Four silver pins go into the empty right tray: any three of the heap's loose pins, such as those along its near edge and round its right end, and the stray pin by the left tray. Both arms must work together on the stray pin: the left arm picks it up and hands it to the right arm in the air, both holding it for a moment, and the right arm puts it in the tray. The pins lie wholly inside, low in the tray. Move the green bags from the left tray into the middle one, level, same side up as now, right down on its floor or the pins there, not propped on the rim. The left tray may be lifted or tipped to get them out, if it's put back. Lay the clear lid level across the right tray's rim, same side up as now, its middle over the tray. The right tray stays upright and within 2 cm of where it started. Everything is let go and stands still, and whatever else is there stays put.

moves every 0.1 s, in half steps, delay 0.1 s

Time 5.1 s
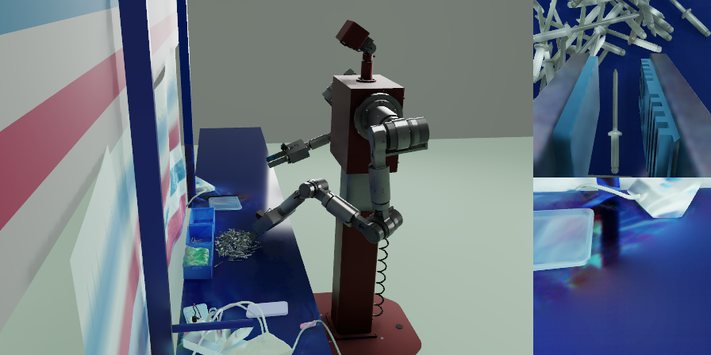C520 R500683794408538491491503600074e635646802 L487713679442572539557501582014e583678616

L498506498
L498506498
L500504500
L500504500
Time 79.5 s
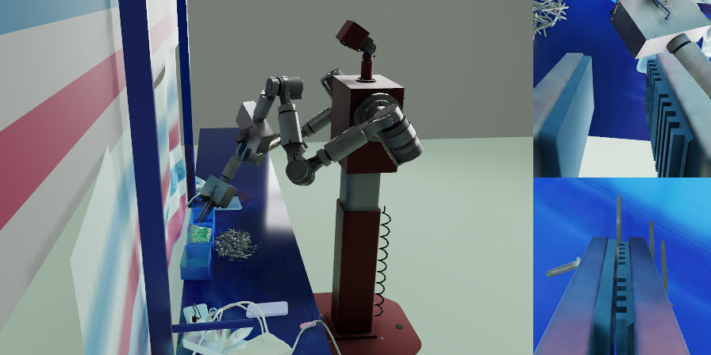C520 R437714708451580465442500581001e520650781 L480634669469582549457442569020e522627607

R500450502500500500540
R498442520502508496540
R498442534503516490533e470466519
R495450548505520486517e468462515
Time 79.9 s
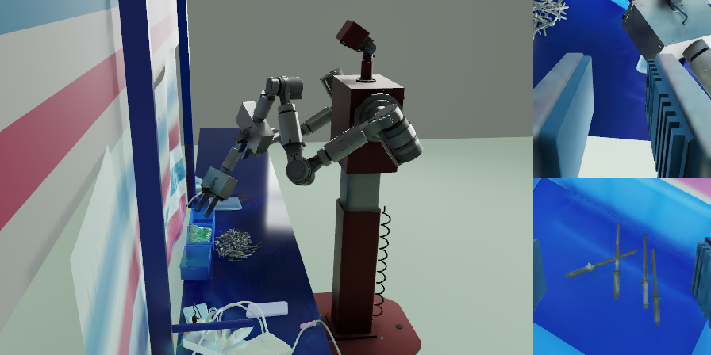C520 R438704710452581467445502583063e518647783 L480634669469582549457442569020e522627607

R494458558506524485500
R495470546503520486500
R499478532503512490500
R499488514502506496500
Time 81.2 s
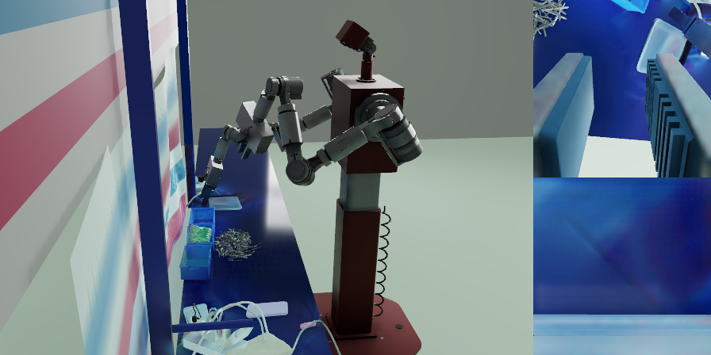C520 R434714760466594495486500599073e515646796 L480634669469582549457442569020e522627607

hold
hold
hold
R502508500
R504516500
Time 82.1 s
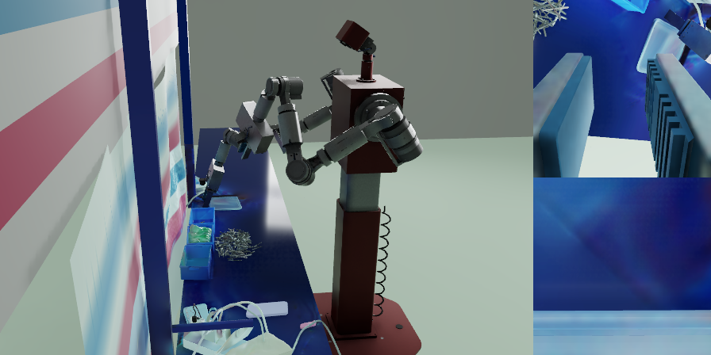C520 R435717761466594494486501599073e517648798 L480634669469582549457442569020e522627607

R547500509500506500500
R563500513500508500500
R541502510
R542502506
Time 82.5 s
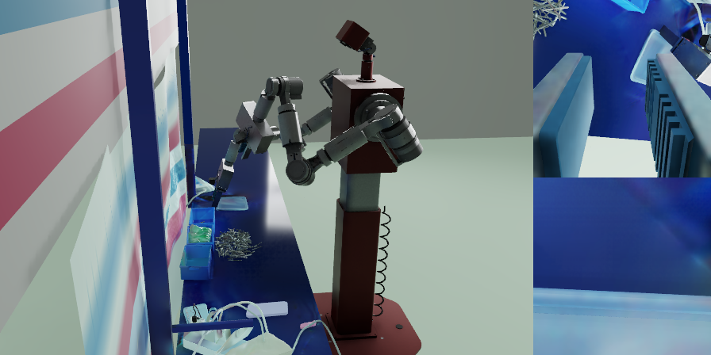C520 R445717762466594496490501599073e523654804 L480634669469582549457442569020e522627607

R560500506
R542502504
R542502504
R562500507
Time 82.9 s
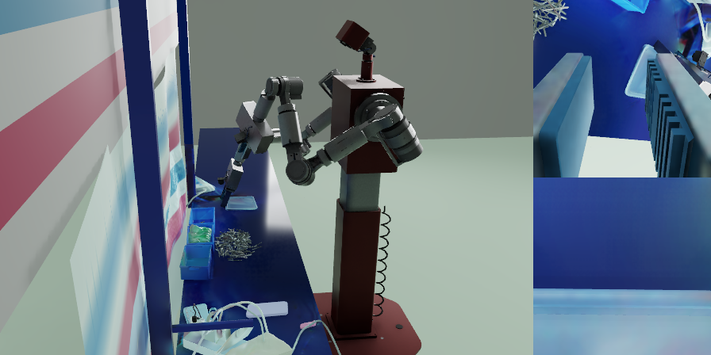C520 R455717764465594496490501600073e528658809 L480634669469582549457442569020e522627607

R542500504
R542500504
R560500506
R542502504
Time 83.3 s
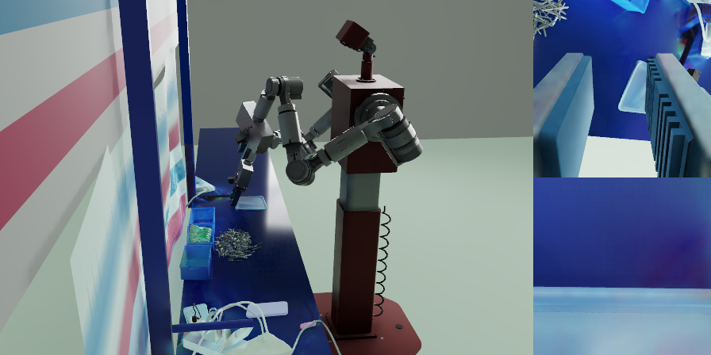C520 R466717765465594496490501600073e535662813 L480634669469582549457442569020e522627607

R542502506
R560500506500502502500
R562502507500502518500
R554500506499500530500
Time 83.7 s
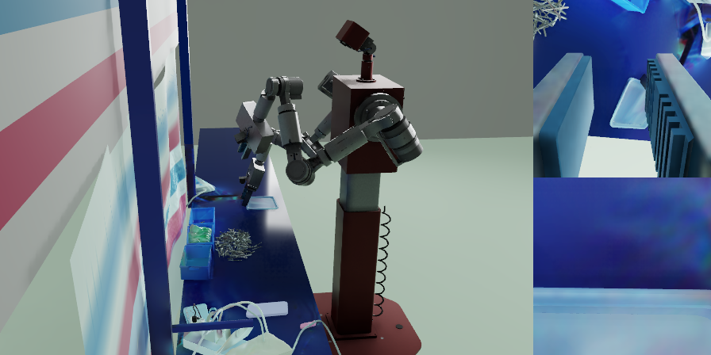C520 R477717766462592496491501600073e544665817 L480634669469582549457442569020e522627607

R552502505497500532500
R544498505496500534500
R544498505496500534500
R548502507499500532500
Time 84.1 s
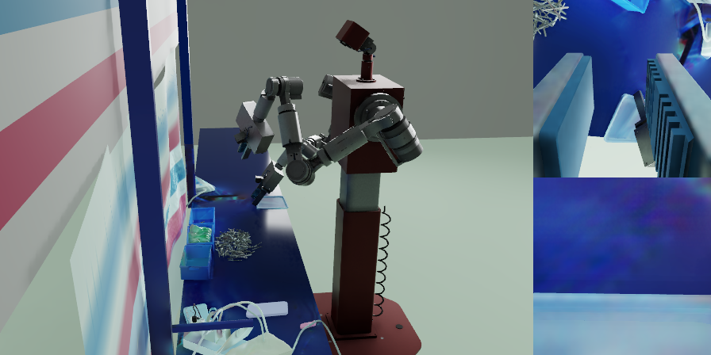C520 R486716767440580494492501600073e563668826 L480634669469582549457442569020e522627607

R538500504499498526500
R528500501500498518500
R520480502499500514500
R516460502499498514500
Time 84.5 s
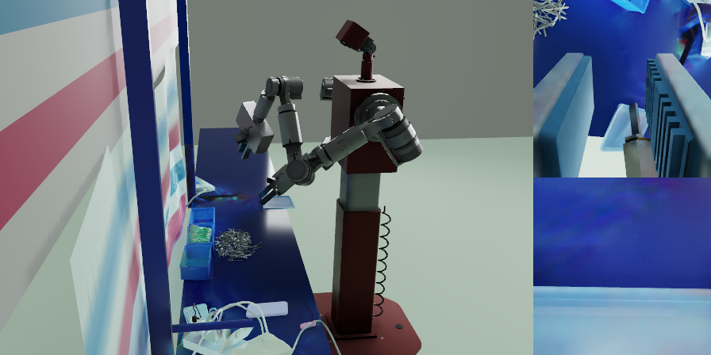C520 R493715767427568493491501600073e577666831 L480634669469582549457442569020e522627607

R530458503504492521500
R546462505509490525500
R556460506511488527500e560474522
R560456506513488530500e556470524
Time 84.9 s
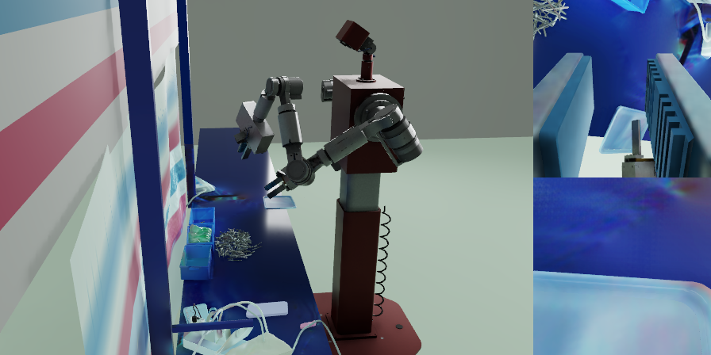C520 R501706768417555491486495599073e585662836 L480634669469582549457442569020e522627607

R564456507513488528500
R560456504511488527500
R560458504511488527500
R560460504511488527500
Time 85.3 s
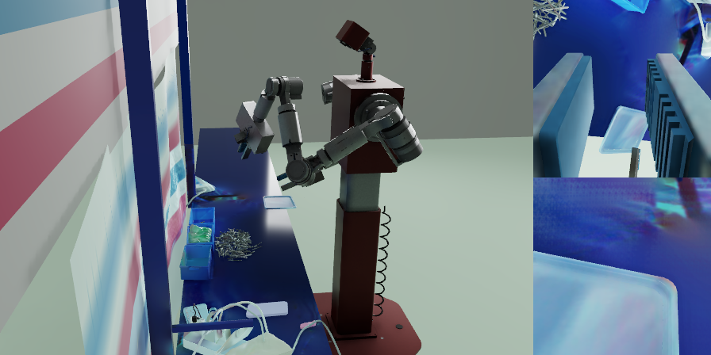C520 R514697770408537488480482596073e594656841 L480634669469582549457442569020e522627607

R546470505508492521500
R532478503507494513500
R516488502503498506500
R504498500
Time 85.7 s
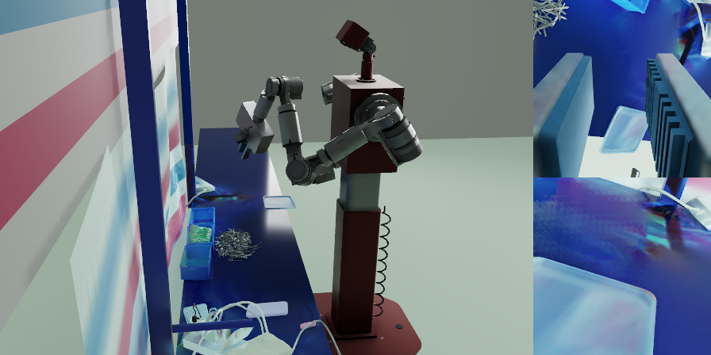C520 R523691771404525485478474594073e597653843 L480634669469582549457442569020e522627607

hold
hold
hold
R502508500504498500500e498502500
R514530497512498497500e495510491
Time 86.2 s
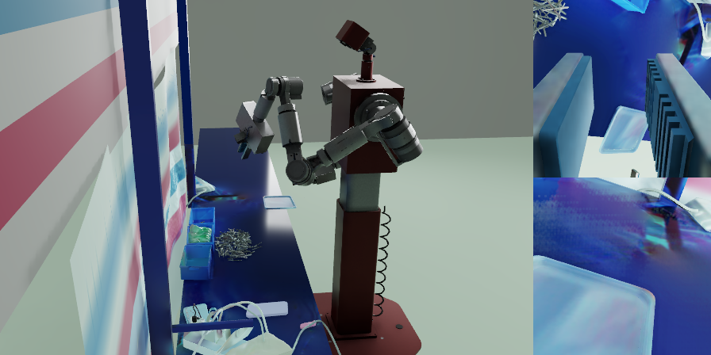C520 R523691771404525485478473594073e597654843 L480634669469582549457442569020e522627607

R528556497524498497500e492522481
R539574496536494498500e489530471
R545582497546490499500e486534464
R545584497554488502500e482538458
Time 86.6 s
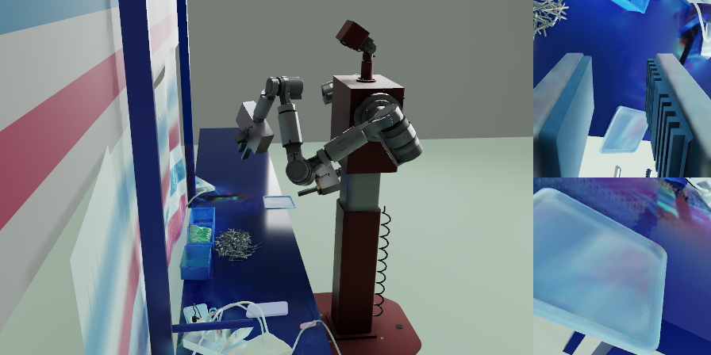C520 R530704770405530487474453584073e595658838 L480634669469582549457442569020e522627607

R540576498559486508500e477540449
R532560499561484516500e473540447
R520542498562482523500e473536447
R506522497561482529500e471532447
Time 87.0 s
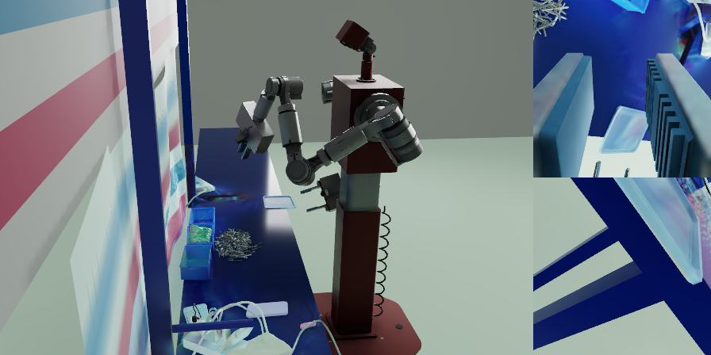C520 R538719770404527490472419551073e590666828 L480634669469582549457442569020e522627607

R494504495555484532500e471528451
R489492493549486533500e474522457
R485482490539490530500e480516464
R487480491528494525500e485512472
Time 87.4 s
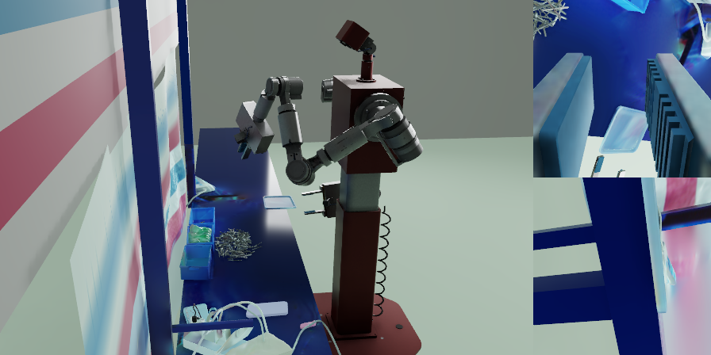C520 R537720769401508487490401511073e585672818 L480634669469582549457442569020e522627607

R490488495514496516500e492506483
R496496498505498507500e497502494
hold
hold
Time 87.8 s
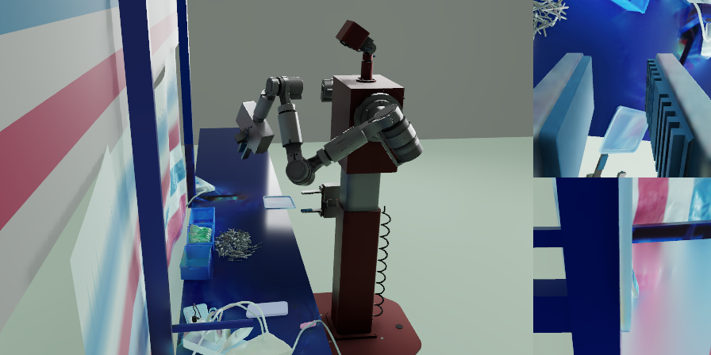C520 R536718768401500485500400501073e582673815 L480634669469582549457442569020e522627607

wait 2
R476502495e485500504
R435502489e459500510
R427498488e455498511
R462496496e477498508
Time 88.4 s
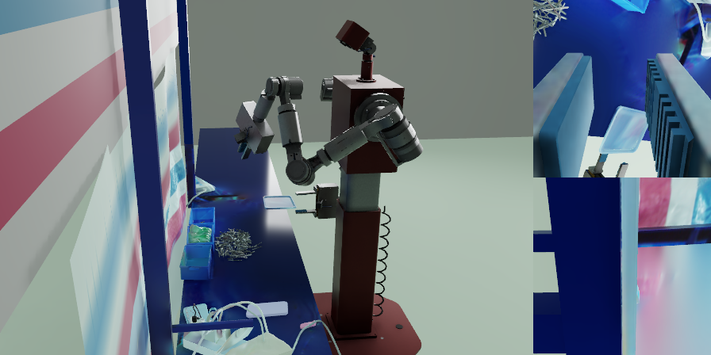C520 R527718767401499485501400501073e579673815 L480634669469582549457442569020e522627607

R492498499
hold
hold
hold
R500500500500500500460
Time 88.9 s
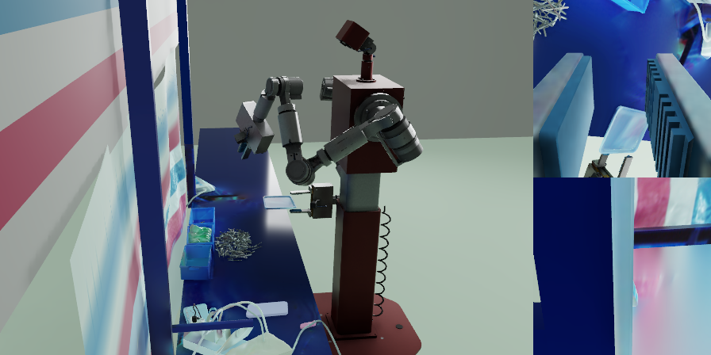C520 R524717767401499485501400501073e576673816 L480634669469582549457442569020e522627607

R500500500500500500460
R500500500500500500460
R500500500500500500462
R500500500500500500479
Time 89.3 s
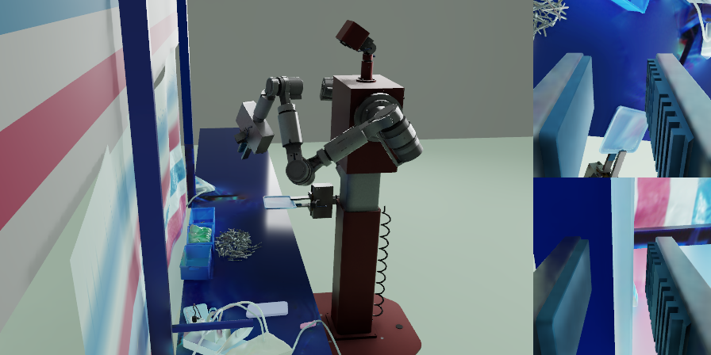C520 R524717767401499485501400501012e576673816 L480634669469582549457442569020e522627607

hold
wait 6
R500476500
R500450500
R483432486500500498498
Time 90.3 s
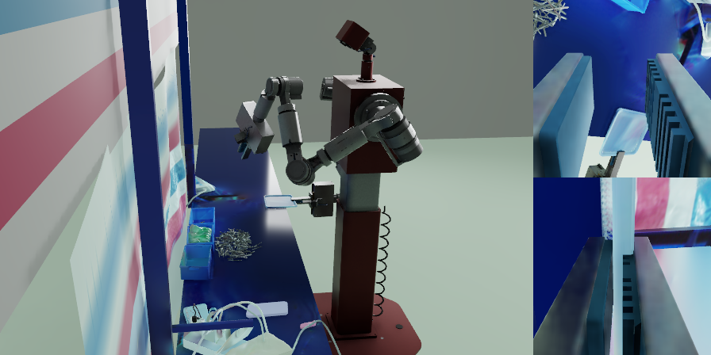C520 R525714766401500485500400501003e575672818 L480634669469582549457442569020e522627607

R467424474500502496498
R448434462500502496498
R439444451499502494498
R437446449499502494498
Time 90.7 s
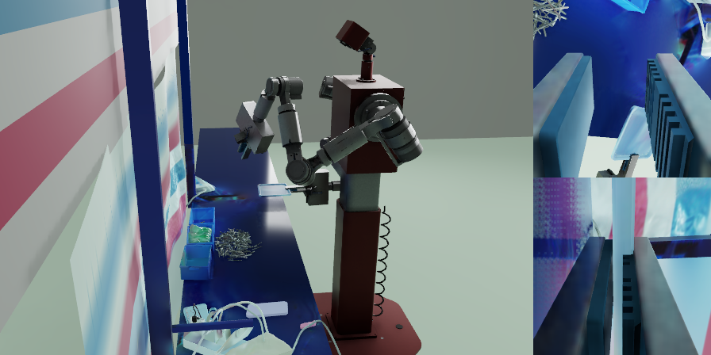C520 R517700760401503486497400500003e567670822 L480634669469582549457442569020e522627607

R439446451501502494498
R452458463
R467472472498502496498
R483486486
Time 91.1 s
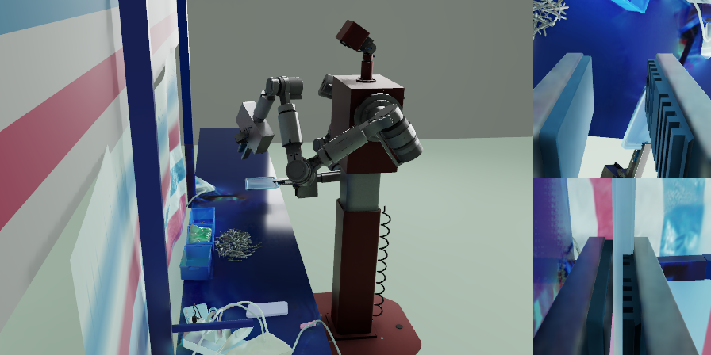C520 R505690751401507487493400500003e559670819 L480634669469582549457442569020e522627607

R496496496e487500493
Re488500495
hold
hold
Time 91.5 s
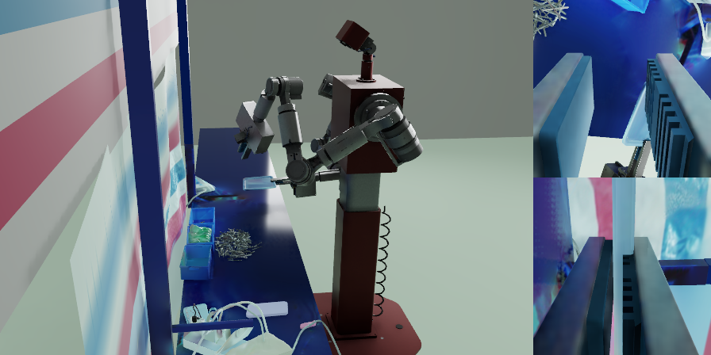C520 R504689749401508488492400500003e557670817 L480634669469582549457442569020e522627607

hold
R497502494e496500496
R482506476502498502498e492504483
R465512454503496506498e487506468
R447518434503494506498e481506454
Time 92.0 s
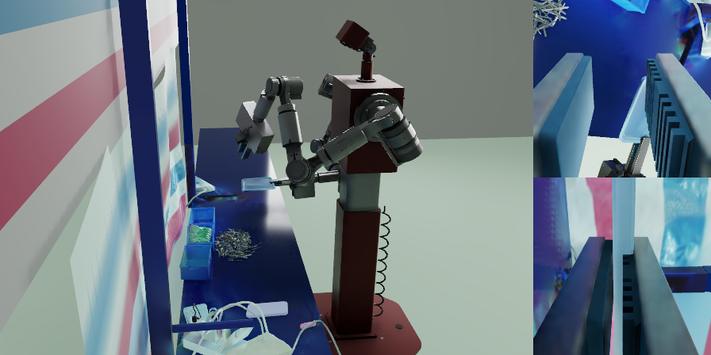C520 R501689746401506486494400499003e556671814 L480634669469582549457442569020e522627607

R432520420504496504498e476506441
R418520417504498504498e475504429
R408520416504500502498e474500425
R402518417502502498498e474496419
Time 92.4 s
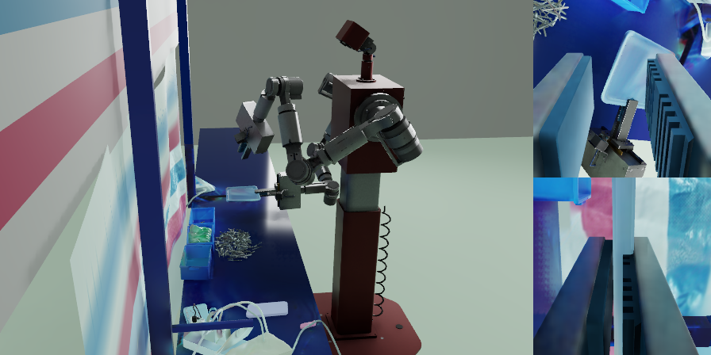C520 R485694729401503484498400496003e551672801 L480634669469582549457442569020e522627607

R401516425501502494498e476490419
R406516438499504492498e480486423
R417514447497506490498e484484426
R430512454495506489498e489482434
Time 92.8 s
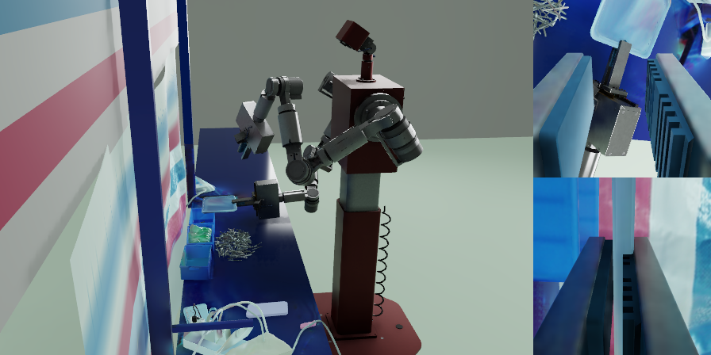C520 R464698714401508487493400495003e547670785 L480634669469582549457442569020e522627607

R445512466495504489498e492484447
R460510478497504492498e494488463
R479504486497502494498e496492477
R492500495e499498494
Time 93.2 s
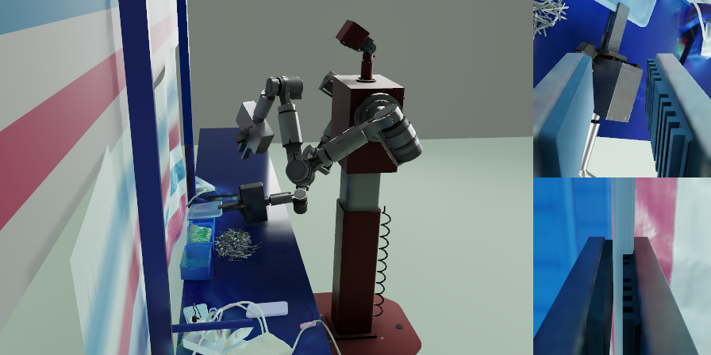C520 R454701708402514490486401499003e545667774 L480634669469582549457442569020e522627607

hold
hold
hold
hold
R500498500502500502540
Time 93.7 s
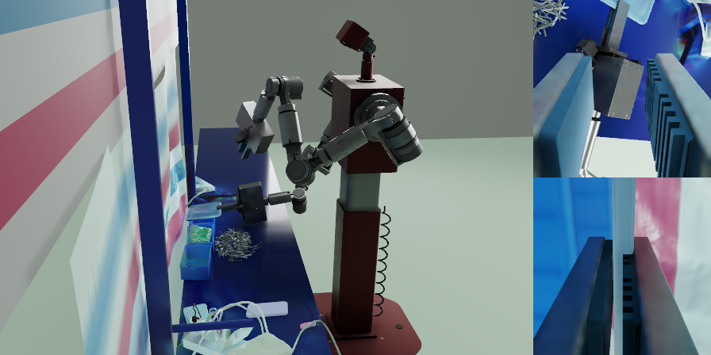C520 R453701708402515490485401500003e545666774 L480634669469582549457442569020e522627607

R500498500502500502540
R500500500500500500540
R500500500500500500521
R500500500500500500506
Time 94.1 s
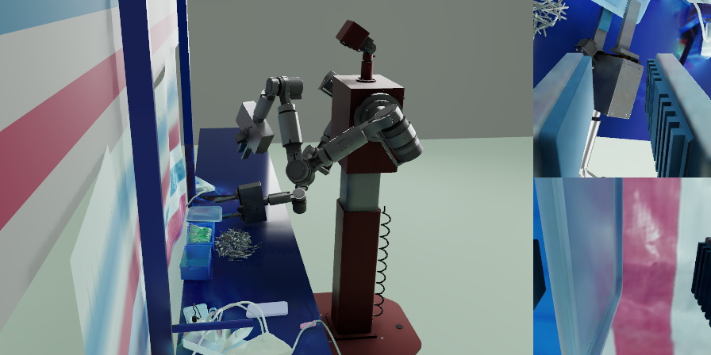C520 R453701708402515490485401500060e545666774 L480634669469582549457442569020e522627607

hold
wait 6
R520498502
R540494504
R549472513
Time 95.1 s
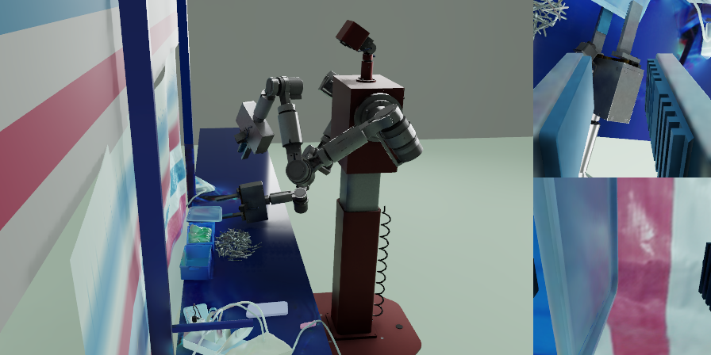C520 R456699708402515490485401500063e545667775 L480634669469582549457442569020e522627607

R550450525
R549434531e486504553
R544424537e441480548
R533438530
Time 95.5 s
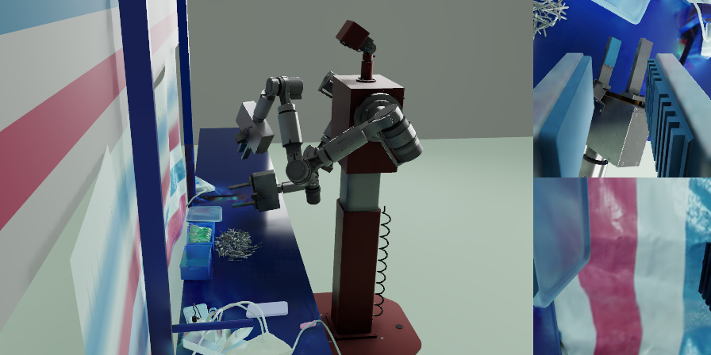C520 R467688713402515490485401500063e545669784 L480634669469582549457442569019e522627607

R520452524
R511476511e465480504
R500496504
hold
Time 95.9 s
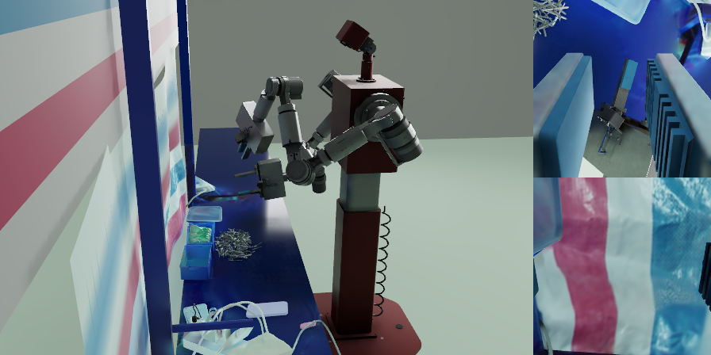C520 R471680717402515490485401499063e535664788 L480634669469582549457442569019e522627607

hold
hold
hold
hold
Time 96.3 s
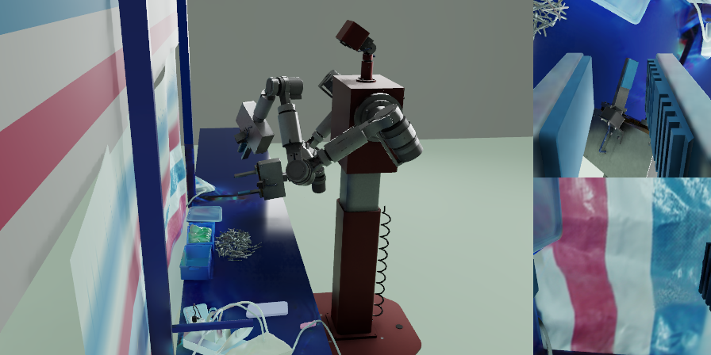C520 R471680717402515490485401499063e535664788 L480634669469582549457442569019e522627607

hold
hold
hold
hold
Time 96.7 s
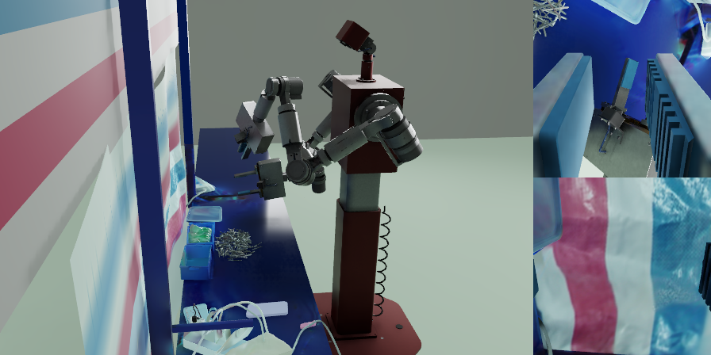C520 R471680717402515490485401499063e535664788 L480634669469582549457442569019e522627607

hold
hold
hold
hold
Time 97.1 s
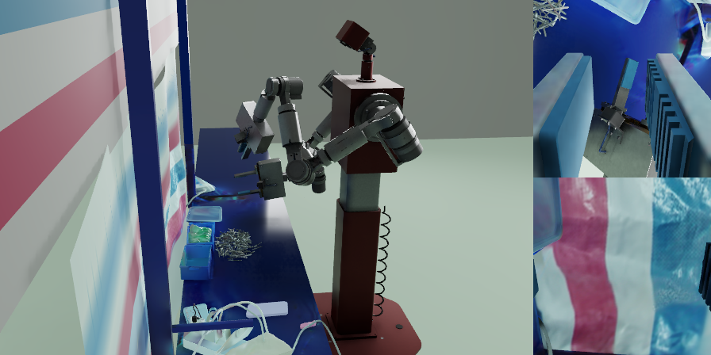C520 R471680717402515490485401499063e535664788 L480634669469582549457442569019e522627607

done
